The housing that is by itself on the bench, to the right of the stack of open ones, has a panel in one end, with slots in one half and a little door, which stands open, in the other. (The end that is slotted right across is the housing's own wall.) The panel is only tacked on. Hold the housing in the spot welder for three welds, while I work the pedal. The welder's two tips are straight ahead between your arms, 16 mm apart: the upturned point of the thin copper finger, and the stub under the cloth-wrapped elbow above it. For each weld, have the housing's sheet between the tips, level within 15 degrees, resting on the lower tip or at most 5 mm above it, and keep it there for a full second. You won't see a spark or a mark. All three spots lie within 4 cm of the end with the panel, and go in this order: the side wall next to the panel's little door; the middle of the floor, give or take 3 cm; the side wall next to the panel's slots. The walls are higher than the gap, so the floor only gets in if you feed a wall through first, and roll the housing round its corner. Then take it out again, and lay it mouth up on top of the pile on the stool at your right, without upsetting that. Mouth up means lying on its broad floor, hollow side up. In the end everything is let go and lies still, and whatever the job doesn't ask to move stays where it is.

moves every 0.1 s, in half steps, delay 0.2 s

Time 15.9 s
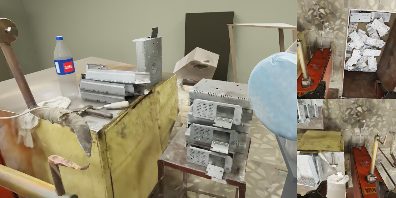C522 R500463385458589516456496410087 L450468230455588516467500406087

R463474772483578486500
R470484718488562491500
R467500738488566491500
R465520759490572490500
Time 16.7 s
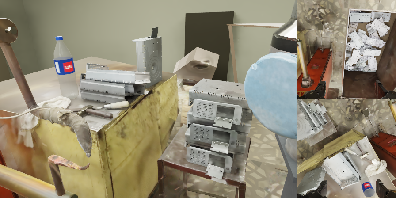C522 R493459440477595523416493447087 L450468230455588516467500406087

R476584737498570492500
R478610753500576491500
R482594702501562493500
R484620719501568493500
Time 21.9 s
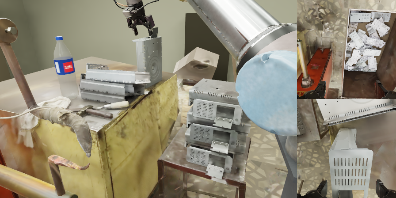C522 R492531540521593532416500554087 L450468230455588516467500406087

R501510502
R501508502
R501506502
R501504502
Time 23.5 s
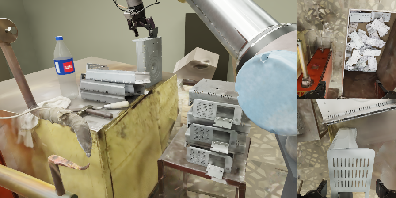C522 R493533540521593532416500554087 L450468230455588516467500406087

R507530508
R507528508
R506524506
R505522504
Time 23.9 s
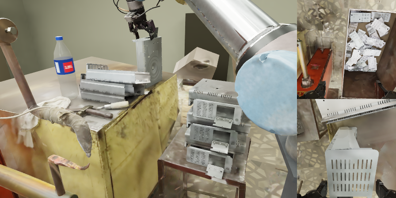C522 R494537542521593532416500554087 L450468230455588516467500406087

R504516503
R503512501
R503508501497500499460
R500506500497500499460
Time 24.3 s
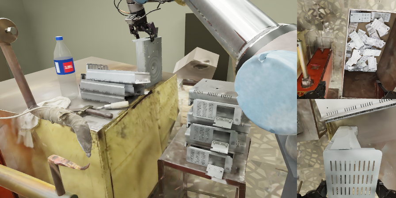C522 R494539542521593532416500554087 L450468230455588516467500406087

R500504500497500499460
hold
R500502500500500500460
R500500500500500500460
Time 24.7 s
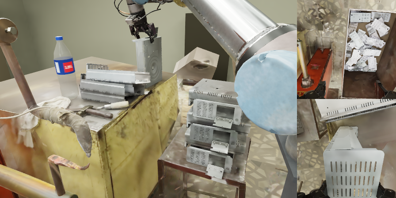C522 R494540543521593531416501554081 L450468230455588516467500406087

R502496499500500500460
R502492499
R502486499
R502478499
R500470500
R500462500
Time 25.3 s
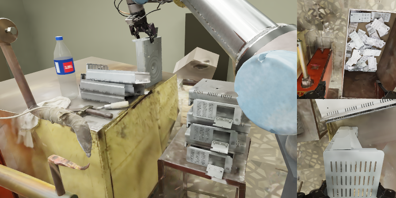C522 R494540542521593530416501554081 L450468230455588516467500406087

R499456503
R499454503
R499462503
R498472501
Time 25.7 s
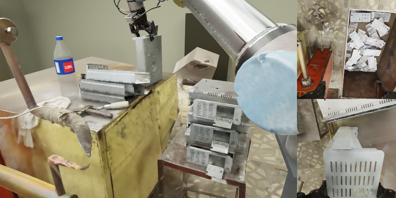C522 R495537542521593530416501554081 L450468230455588516467500406087

R500484500
R500490500
R500492500
R500492500
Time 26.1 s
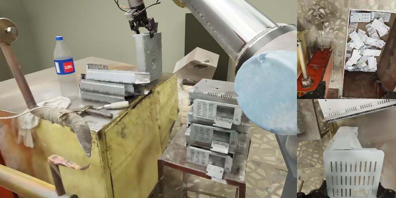C522 R495533542521593530416501554081 L450468230455588516467500406087

R500492500
R500492500
R501492502
R501494502
R500498500
hold
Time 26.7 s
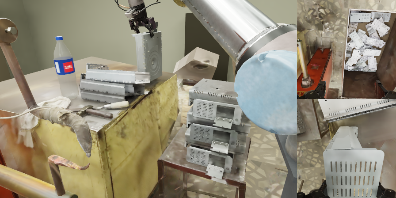C522 R495533542521593530416501554081 L450468230455588516467500406087

hold
hold
hold
hold
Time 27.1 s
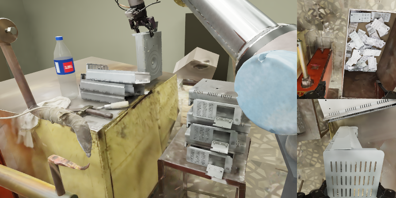C522 R495532542521593531416501554081 L450468230455588516467500406087

R507500501
R530494500497498502490
R564482499491494505490
R606468494484490509490
R649454484479486512490
R690442468474482519490
R722432448472480524490
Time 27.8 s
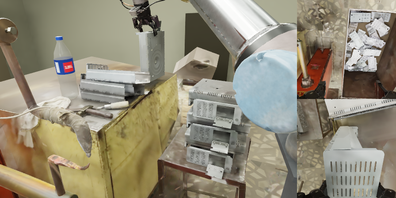C522 R501531542519594528415501553081 L450468230455588516467500406087

R747422422472476532490
R695438431480480525490
R700434407482478530490
R705430382485478536490
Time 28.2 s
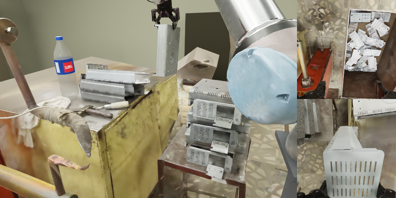C522 R526523537508598518411499546081 L450468230455588516467500406087

R718422349488474543490
R672436373493480536490
R666434351497480540490
R653436331505480545490
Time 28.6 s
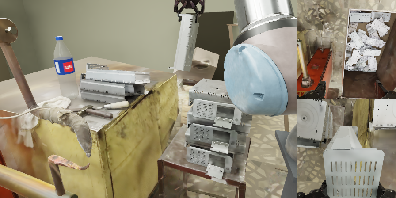C522 R552514524493599511408489537081 L450468230455588516467500406087

R650434305512478551490
R613448341513484541490
R599450331519484542490
R581456329527488540490
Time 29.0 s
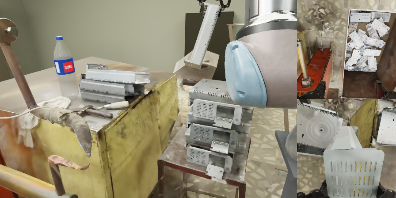C522 R571506505474596510408472529081 L450468230455588516467500406087

R571458319535488542490
R558464319541490541490
R542470328545494539490
R528478348546496534490
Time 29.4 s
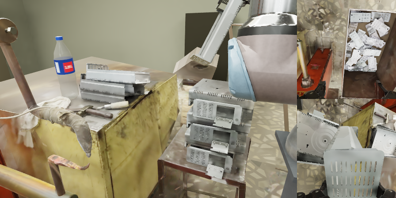C522 R583500484457589518413454520081 L450468230455588516467500406087

R515486370545500528490
R508492395541502521490
R503496418534502516490
R500498443526502511490
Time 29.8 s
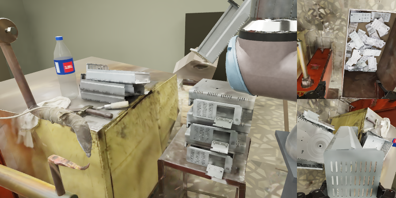C522 R587497465445577532421440508081 L450468230455588516467500406087

R499500466516502507490
R499500482509502504490
R498500492
hold
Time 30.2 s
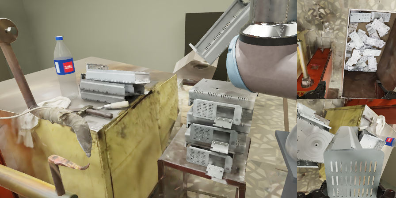C522 R587497457442570541424435502081 L450468230455588516467500406087

hold
hold
hold
hold
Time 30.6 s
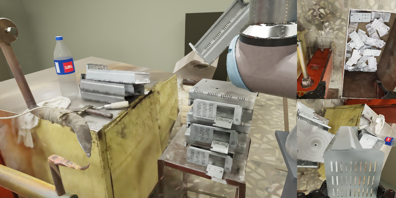C522 R587497456441569542424435501081 L450468230455588516467500406087

hold
R504510500499498503490
R516534500497498511490
R531572499496496521490
R548612496493498533490
R560650489492498548490
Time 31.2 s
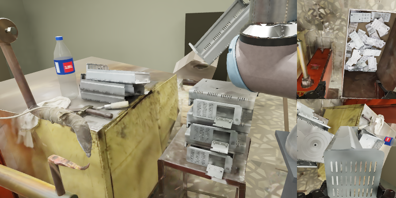C522 R588498456440568542425433501081 L450468230455588516467500406087

R570678482494502560490
R574694473499508572490
R575698463504518578490
R572694456511526581490
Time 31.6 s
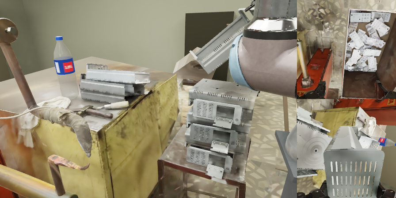C522 R593512456430560540435424502081 L450468230455588516467500406087

R565680452514536579490
R558662452515542576490
R550642454515548569490
R541618459514546558490
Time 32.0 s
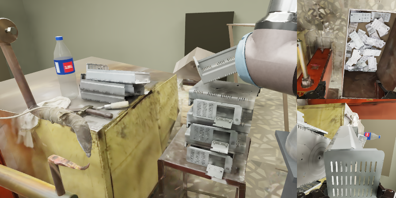C522 R603538451418530548467406504081 L450468230455588516467500406087

R532594464511542549490
R522566474508532535490
R513542482505522522490
R508524489502512512490
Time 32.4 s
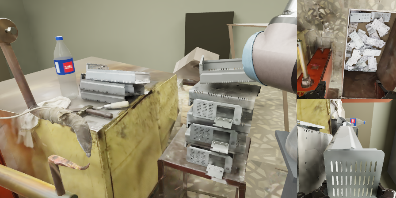C522 R609553446423506564493400501081 L450468230455588516467500406087

R502512492501506506490
R500506496
R498502497
hold
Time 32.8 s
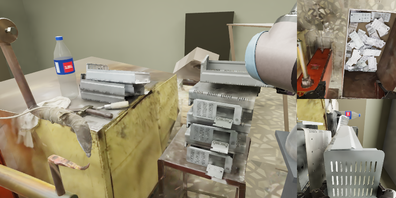C522 R611557445428500569500400500081 L450468230455588516467500406087

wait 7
R503512501
R504524503500502500490
R505536502
R505542502
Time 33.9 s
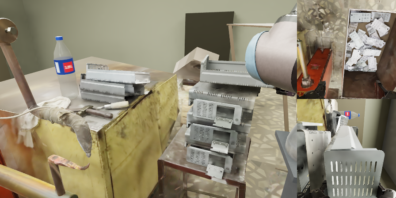C522 R610558444428500570501400500081 L450468230455588516467500406087

R505546502
R505548502500504500490
R504542500
R503536501
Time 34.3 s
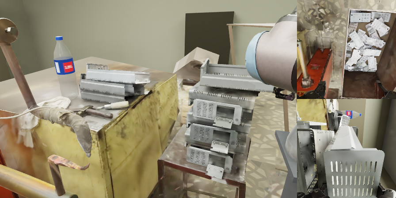C522 R611562444428500570501400500081 L450468230455588516467500406087

R503526501
R501520502
R501514502
R501510502
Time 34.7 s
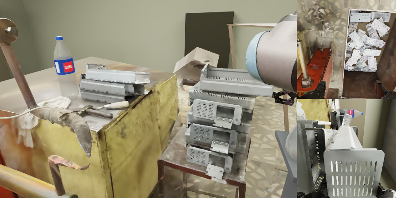C522 R611567444429500571501400500081 L450468230455588516467500406087

R503506501501500497514
R502504499501500497507
R502502499500500500507
R500502500500500500507
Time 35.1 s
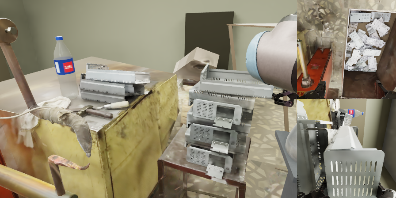C522 R611568444429500571501400500081 L450468230455588516467500406087

R503500496500500500507
R508500493
R515500485
R521500479
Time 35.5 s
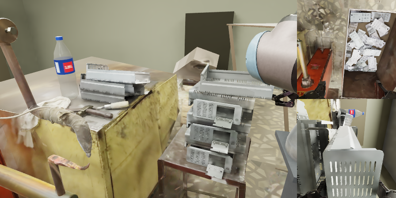C522 R611568444429500571500400500088 L450468230455588516467500406087

R520500482
R522500481
R521500479
R519500480
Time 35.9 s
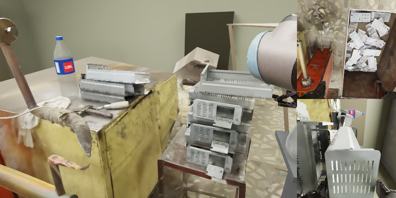C522 R613568442429500571500400500088 L450468230455588516467500406087

R519498480
R520496482
R518496483
R516496484
